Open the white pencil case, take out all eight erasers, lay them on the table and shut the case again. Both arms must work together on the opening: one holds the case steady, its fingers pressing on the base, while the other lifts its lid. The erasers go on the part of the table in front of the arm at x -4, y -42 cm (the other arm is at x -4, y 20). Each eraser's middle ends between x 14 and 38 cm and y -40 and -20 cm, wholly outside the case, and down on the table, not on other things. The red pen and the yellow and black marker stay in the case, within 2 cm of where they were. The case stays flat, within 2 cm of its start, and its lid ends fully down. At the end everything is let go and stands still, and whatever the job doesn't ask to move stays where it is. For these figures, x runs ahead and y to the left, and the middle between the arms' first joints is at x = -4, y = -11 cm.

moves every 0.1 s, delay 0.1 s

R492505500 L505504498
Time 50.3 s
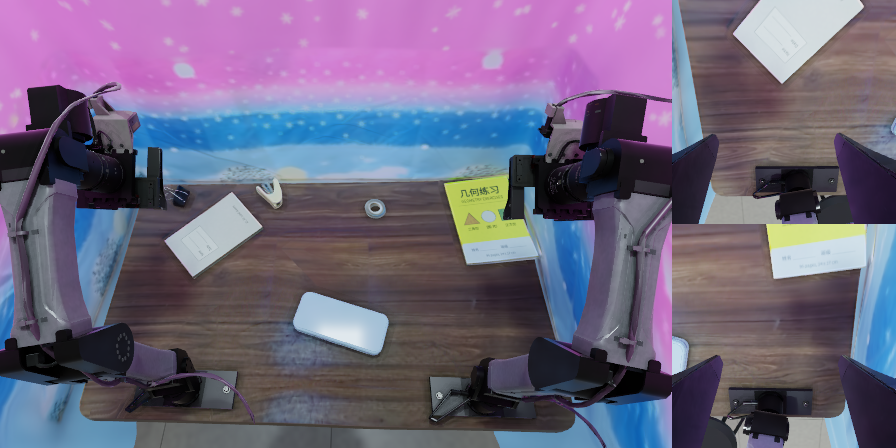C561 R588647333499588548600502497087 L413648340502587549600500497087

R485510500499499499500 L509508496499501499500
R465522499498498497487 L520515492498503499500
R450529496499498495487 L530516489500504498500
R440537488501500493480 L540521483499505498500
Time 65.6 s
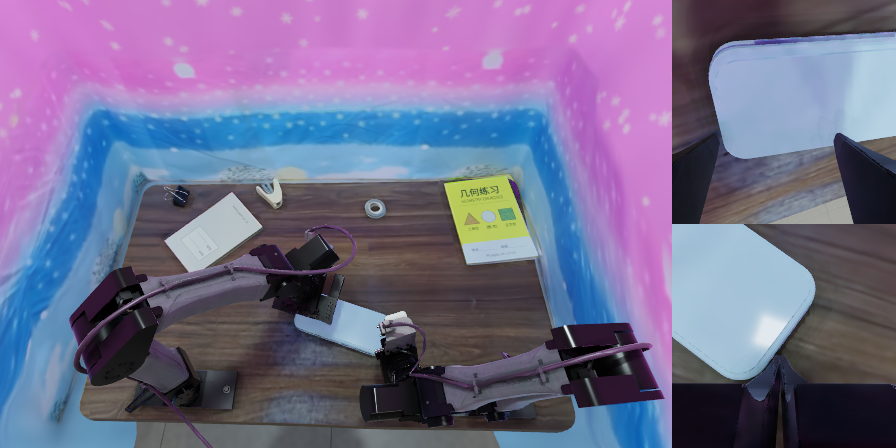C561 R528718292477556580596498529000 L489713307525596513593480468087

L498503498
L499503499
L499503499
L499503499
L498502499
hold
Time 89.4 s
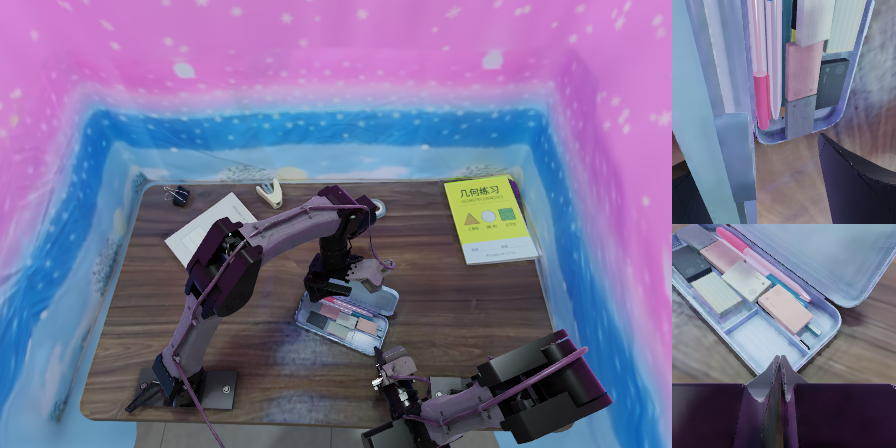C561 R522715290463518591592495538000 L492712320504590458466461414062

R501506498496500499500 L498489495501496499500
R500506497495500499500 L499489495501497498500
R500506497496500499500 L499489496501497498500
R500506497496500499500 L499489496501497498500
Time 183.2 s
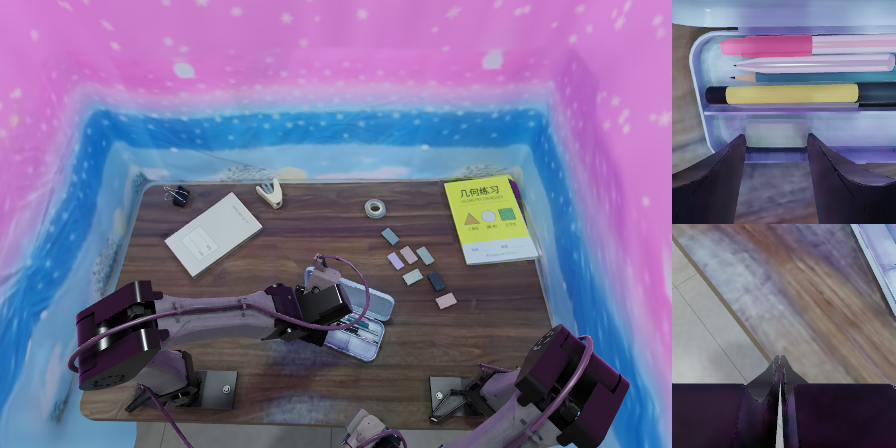C561 R507709253434544561566495575000 L487720302514592538592502460044

L500500501500500500492
L500499501500500500492
L500499501500500500492
L501492501501500498490
L501485502502500495490
L503466503504500491490
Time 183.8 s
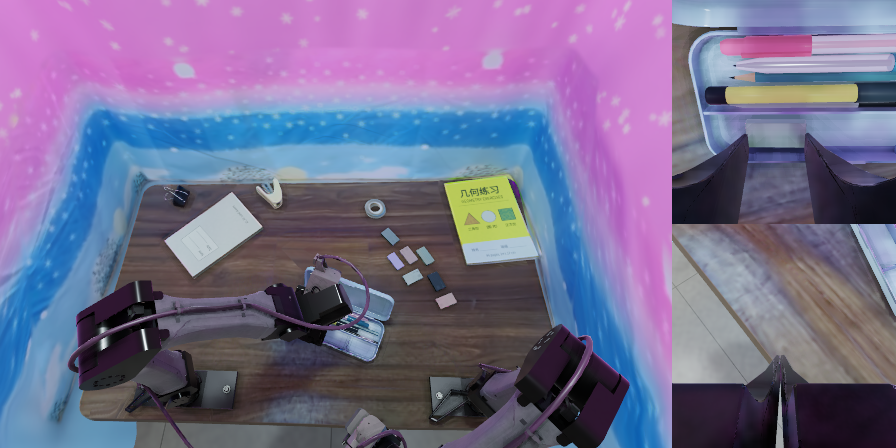C561 R507709253434544561566495575000 L487720302514592538592502460041

L505446505505501486490
L521431519505507488490
L538424532504512491490
L549424542502518495490
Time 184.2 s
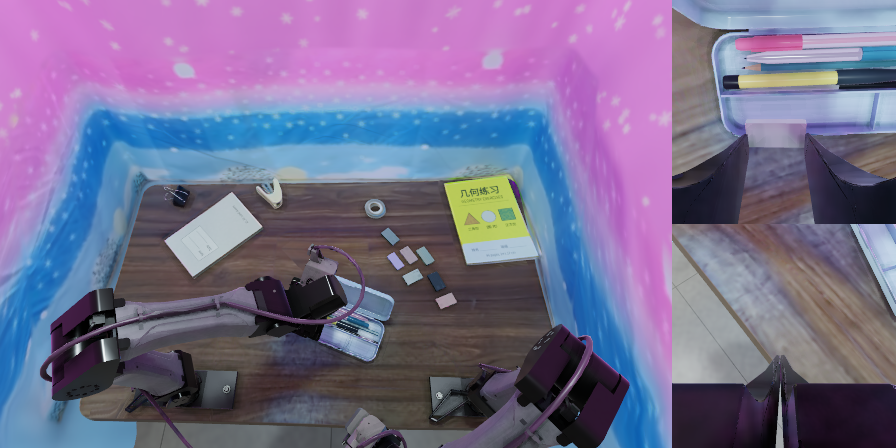C561 R507709253434544561566495575000 L489706305521589540591497459041

L548431543501521500490
L550453545500525502490
L554470548501527501490
L551507546500528502490
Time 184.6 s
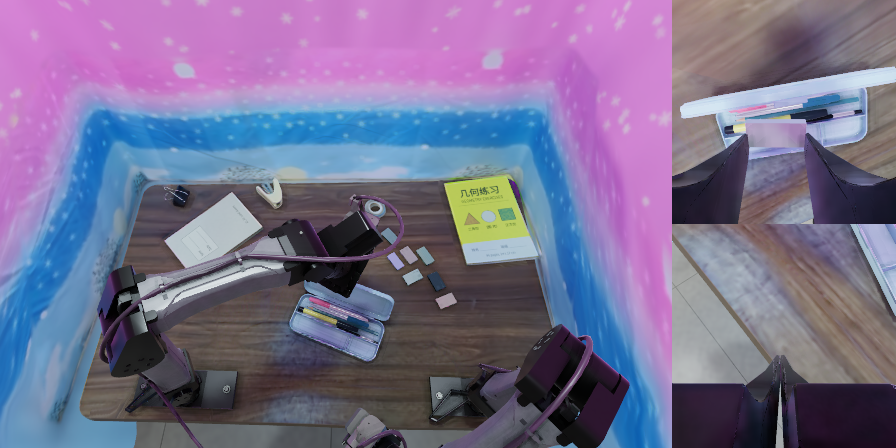C561 R507709253434544561566495575000 L507686320527589536583498444041

L548534543500527503490
L544553540499526503490
L544557539499525502490
L534550531499520501490
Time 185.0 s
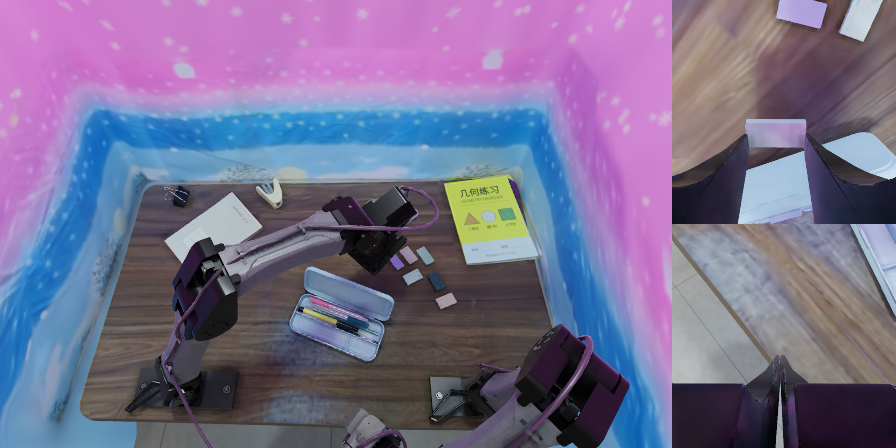C561 R507709253434544561566495575000 L522701334528592528568502426041

L527542524499516500490
L517526514499511499490
L513514510500507498490
L509501507500504496490
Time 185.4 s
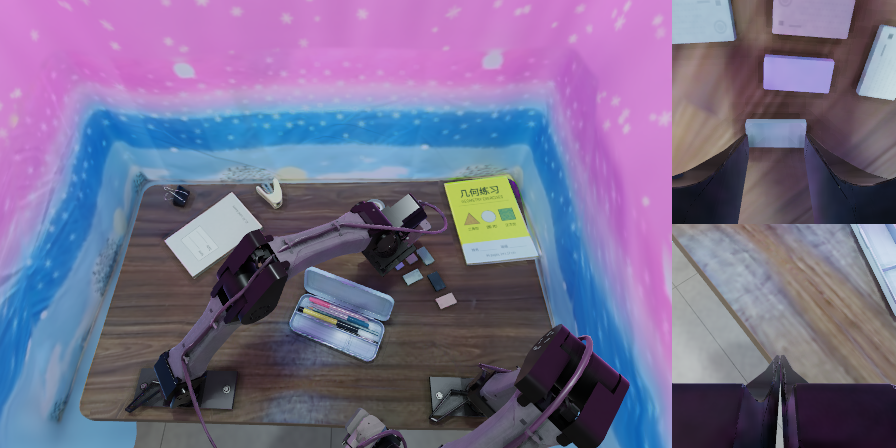C561 R507709253434544561566495575000 L528719340526594521557503418041

L509494507501503495490
L507494506500502496490
L505494505500502496490
L505494505500501496490
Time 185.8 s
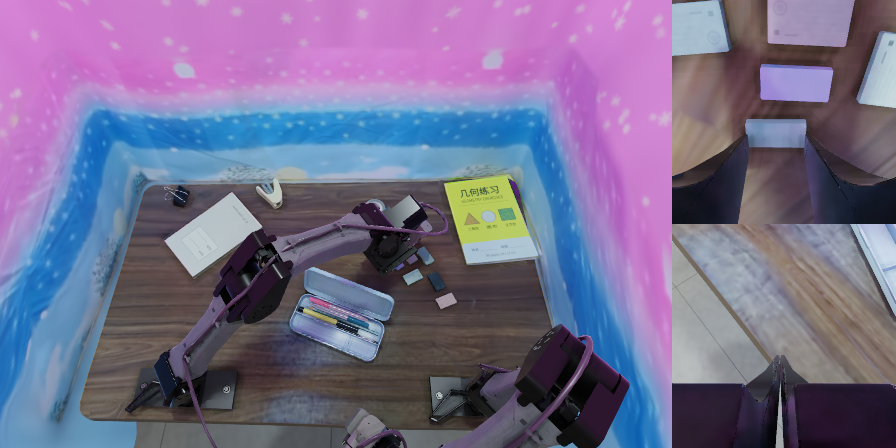C561 R507709253434544561566495575000 L529720340527594521555503417041

L505494505500501496490
L504494504
L504494503
L503495502
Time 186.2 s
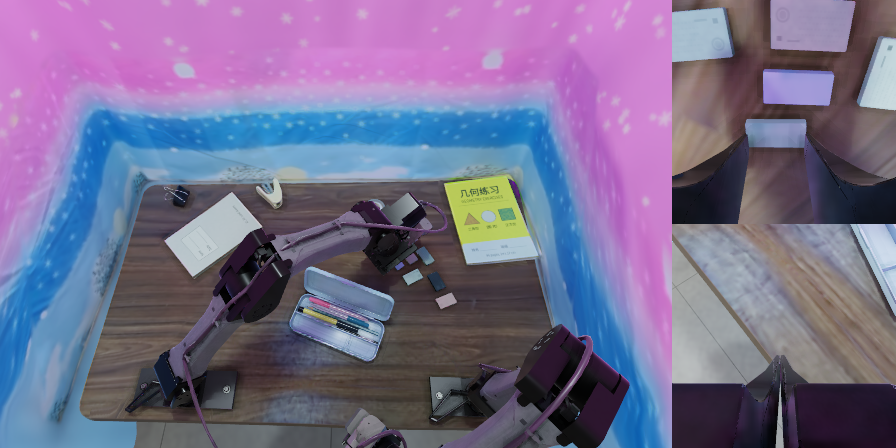C561 R507709253434544561566495575000 L529720341529593520555501416041

L502496501
L501498501
L500498501
L500498501
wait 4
L500499500500500500515
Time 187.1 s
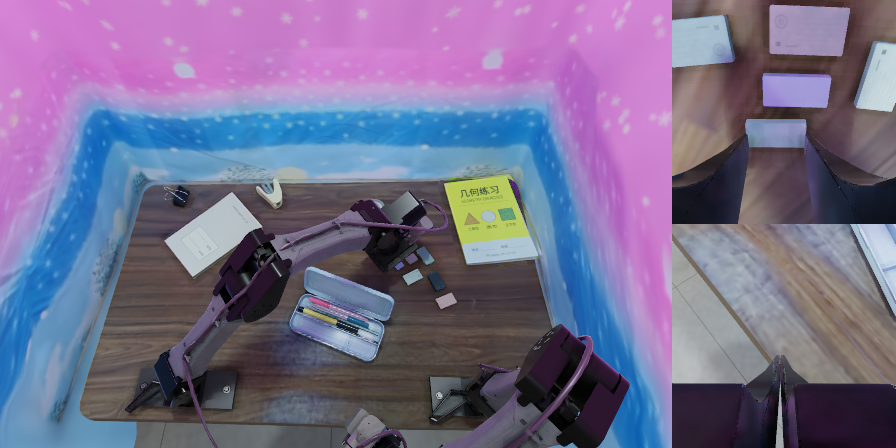C561 R507709253434544561566495575000 L530719342530593520555500416041

L500499500500500500515
L500498500500500500511
hold
hold
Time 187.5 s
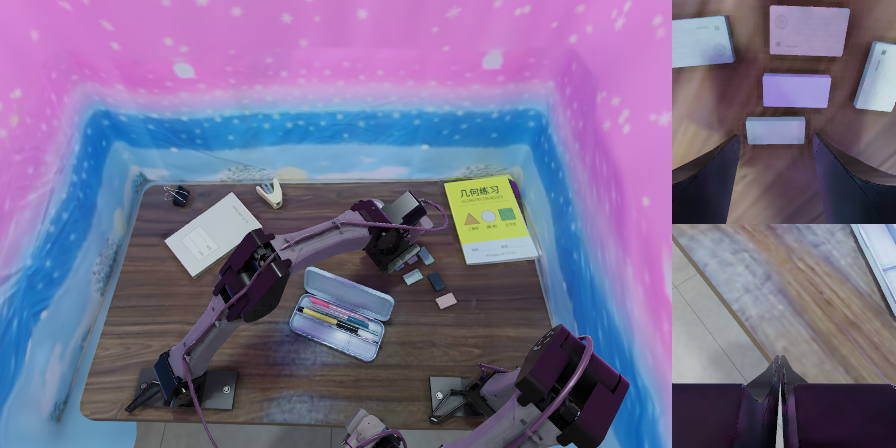C561 R507709253434544561566495575000 L530719342530593520555500416055

hold
R497502507500503500500 L500492500501500499500
R494503514499505499500 L502484501502500498500
R487506532498512499500 L498468497502498498494
R483510547498517497500 L494454493502496497494
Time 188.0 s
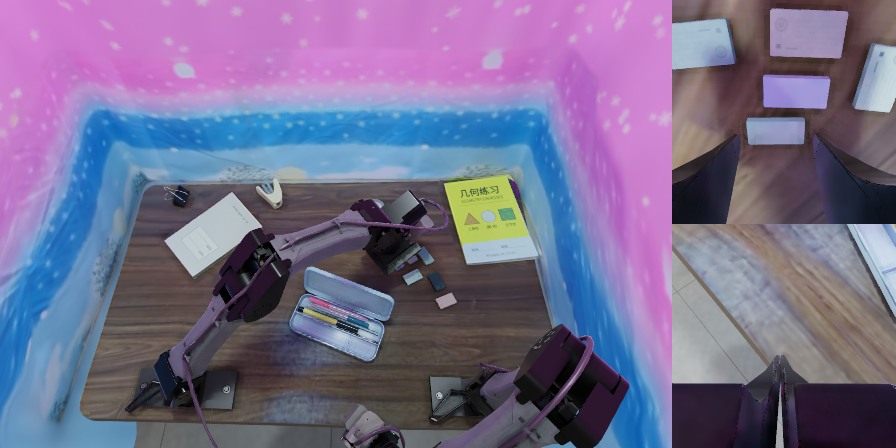C561 R505709255436544562569498572000 L530718342530593520555500416054

R482514558498519495500 L489453483498490501477
R482516560497519493500 L486456476494483505480
R488518553497515493500 L484467472491478509469
R491518544497511494500 L484476467490475511480
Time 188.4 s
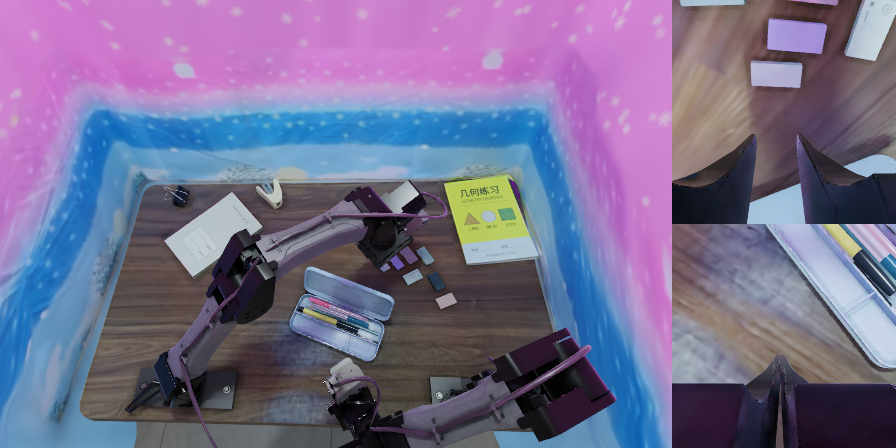C561 R500712275453547575585500553000 L524706337522596516562499421025

R497516530498504496500 L491487471492478509480
R505517523499500496500 L495500476493482508490
R513517516500498494500 L498510485496488507500
R517515513500498492500 L500513490497492506500
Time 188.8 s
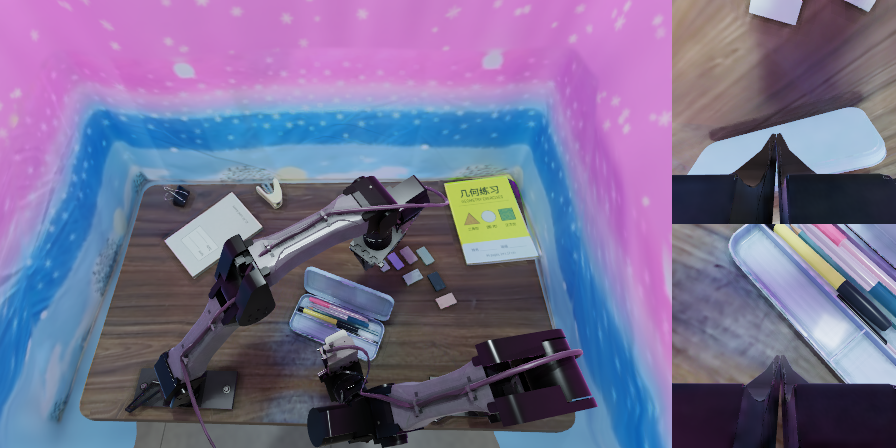C561 R498716286459548578589503545000 L519697330512599511576498435000

R513509510499498494500 L502512493499496504500
R510505508499498497500 L502510493499498504500
R509502507 L501510493500499504500
R508502507 L501510493500499504500
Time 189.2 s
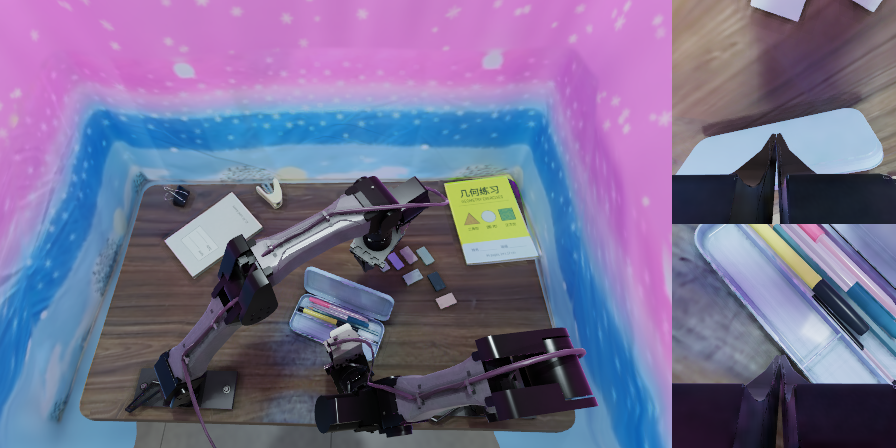C561 R501718289461549578589499546000 L519698329510599511578499438000

R507502505 L500510494499499504500
R506503503 L499508496499499503500
R504503502 L498505499
R504502502
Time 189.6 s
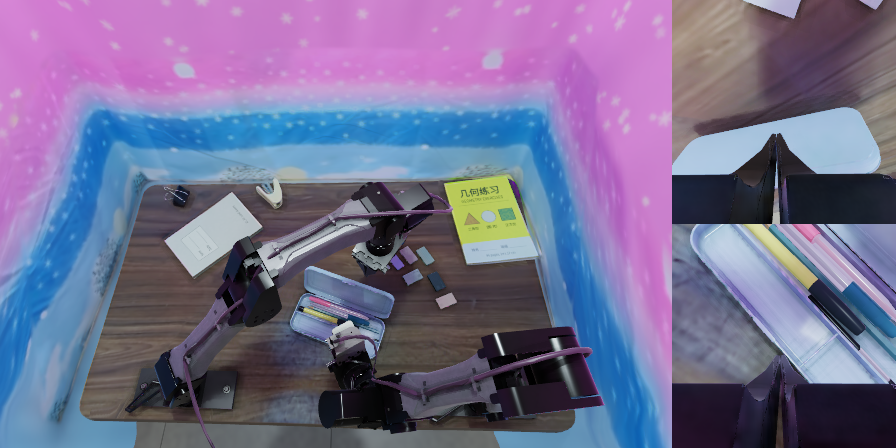C561 R502718290460549577589499546000 L520701327507599510579501439000

R504502502
R504502502
R503502501
hold
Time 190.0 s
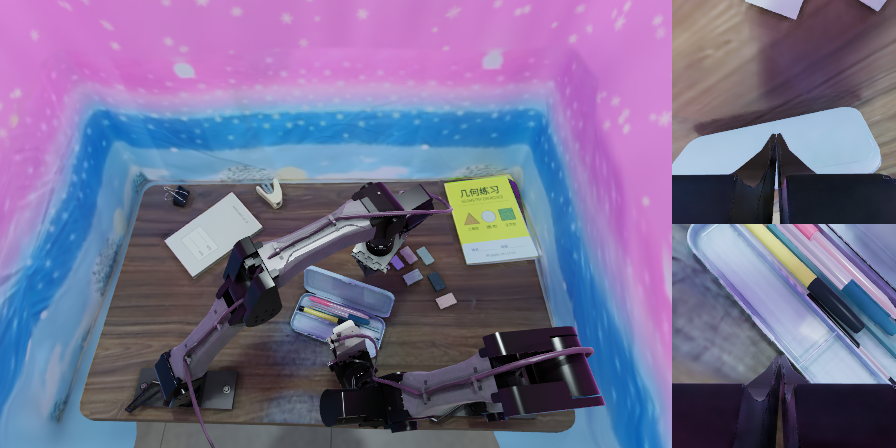C561 R503719290460550577588498547000 L520701327507599511579501439000

hold
hold
L494499494499499501500
L489498488497498502500
L485497479495497503500
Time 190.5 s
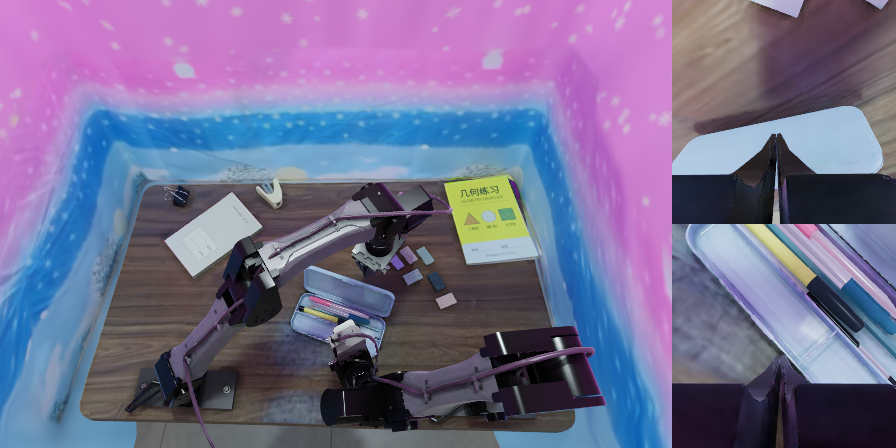C561 R503719290460550577588498547000 L518702327505599509579502439000

L486487475496497501500
L490481474496498499500
L493482474495499498500
L494487474495499499500
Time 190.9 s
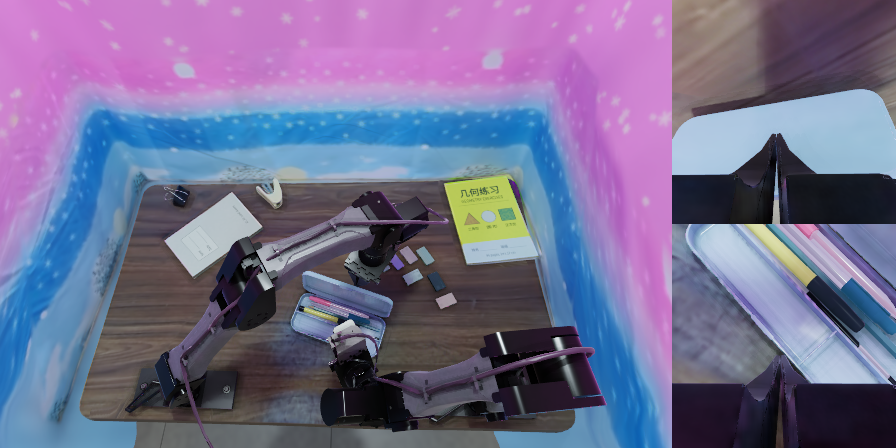C561 R503719290460550577588498547000 L514703321499600505580504441000

L493491474495499499500
L494493474496499498500
L495494474497499497500
R496497494 L497495476499499496500
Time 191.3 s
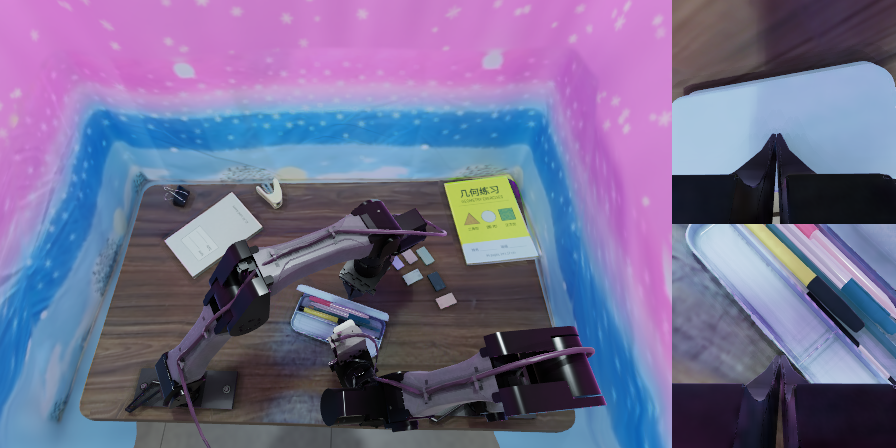C561 R503719290460550577588498547000 L510704314494600501580505441000

R492495487 L497497477499499496500
R488488470501497501500 L497499478499499496500
R483483454501494503500 L497502479499499496500
R484479446501490507500 L497504481500499495500
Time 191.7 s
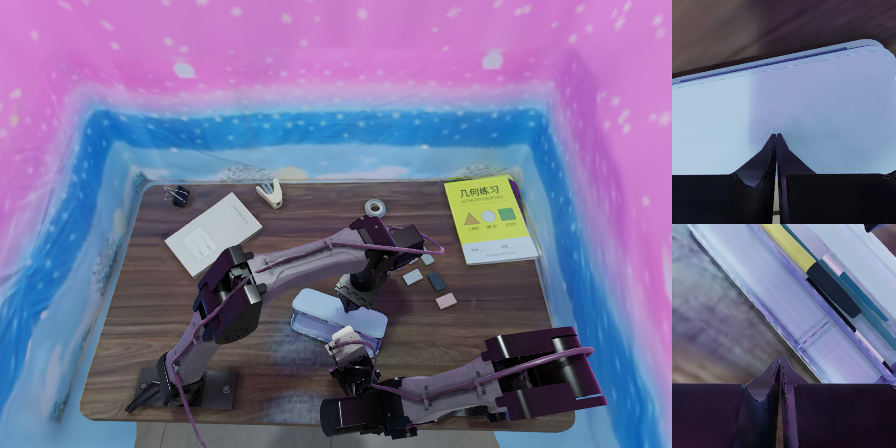C561 R505718285461552576586491550000 L508706308494600501580505441000

R488476446501489510500 L497505482501499494500
R493478457501491510500 L497506484502499494500
R491477465500493511500 L497507485503499494500
R488479478499497510500 L498508487504499494500
